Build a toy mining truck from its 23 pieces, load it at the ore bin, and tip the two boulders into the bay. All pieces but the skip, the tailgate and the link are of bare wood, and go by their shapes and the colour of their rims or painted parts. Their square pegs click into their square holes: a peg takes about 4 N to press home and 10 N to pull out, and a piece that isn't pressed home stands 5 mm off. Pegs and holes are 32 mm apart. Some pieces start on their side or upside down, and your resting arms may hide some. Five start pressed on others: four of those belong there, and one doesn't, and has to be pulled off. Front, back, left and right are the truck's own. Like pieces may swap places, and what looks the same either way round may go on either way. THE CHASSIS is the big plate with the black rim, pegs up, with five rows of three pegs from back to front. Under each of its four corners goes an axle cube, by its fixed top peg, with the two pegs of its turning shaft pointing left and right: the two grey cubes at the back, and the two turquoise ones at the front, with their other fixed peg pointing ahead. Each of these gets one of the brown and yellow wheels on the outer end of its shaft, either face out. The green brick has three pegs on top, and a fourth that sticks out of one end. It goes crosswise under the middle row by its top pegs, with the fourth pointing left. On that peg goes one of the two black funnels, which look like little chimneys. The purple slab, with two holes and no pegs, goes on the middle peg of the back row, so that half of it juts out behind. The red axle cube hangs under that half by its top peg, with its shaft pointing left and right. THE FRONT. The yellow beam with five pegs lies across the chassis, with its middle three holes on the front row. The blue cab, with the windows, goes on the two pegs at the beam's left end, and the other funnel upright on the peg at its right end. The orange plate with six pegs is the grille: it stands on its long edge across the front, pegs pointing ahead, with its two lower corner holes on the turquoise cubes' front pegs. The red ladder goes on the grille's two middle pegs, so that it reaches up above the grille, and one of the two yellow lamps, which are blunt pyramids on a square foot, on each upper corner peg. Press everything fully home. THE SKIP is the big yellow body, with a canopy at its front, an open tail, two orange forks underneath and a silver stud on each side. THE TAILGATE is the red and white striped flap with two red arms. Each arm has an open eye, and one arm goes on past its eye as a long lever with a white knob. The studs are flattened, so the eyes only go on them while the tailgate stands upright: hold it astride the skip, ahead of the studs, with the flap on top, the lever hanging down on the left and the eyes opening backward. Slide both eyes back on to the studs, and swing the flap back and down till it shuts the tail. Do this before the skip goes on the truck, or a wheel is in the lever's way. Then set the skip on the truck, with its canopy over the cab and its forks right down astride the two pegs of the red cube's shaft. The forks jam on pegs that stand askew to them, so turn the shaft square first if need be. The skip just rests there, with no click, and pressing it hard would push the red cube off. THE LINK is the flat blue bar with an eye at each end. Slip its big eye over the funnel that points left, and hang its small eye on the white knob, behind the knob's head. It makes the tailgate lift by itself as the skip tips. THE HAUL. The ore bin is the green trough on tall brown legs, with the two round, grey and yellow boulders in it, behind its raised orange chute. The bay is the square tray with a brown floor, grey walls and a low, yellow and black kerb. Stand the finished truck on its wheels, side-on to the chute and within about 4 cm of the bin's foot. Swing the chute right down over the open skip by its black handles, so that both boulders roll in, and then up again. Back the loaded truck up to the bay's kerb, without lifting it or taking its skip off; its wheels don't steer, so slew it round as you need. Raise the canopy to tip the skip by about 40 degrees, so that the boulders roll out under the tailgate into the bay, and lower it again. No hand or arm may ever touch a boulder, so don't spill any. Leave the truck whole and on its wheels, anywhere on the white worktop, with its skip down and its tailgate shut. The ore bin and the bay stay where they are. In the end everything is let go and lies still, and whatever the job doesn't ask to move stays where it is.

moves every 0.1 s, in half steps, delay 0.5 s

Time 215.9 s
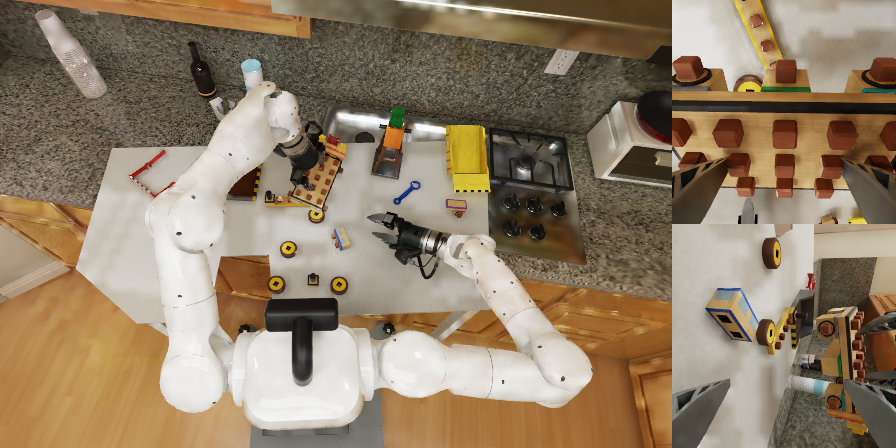C561 R529741385415529544473404511086e608694278 L491721411532594510531480593078e435649334

R508506502471520517500 L546520516494464490490
R508508502473520518500 L549526509494466490490
R508506502473518518500 L550528507494464490490
R508508502472518520500 L555534498492464489490
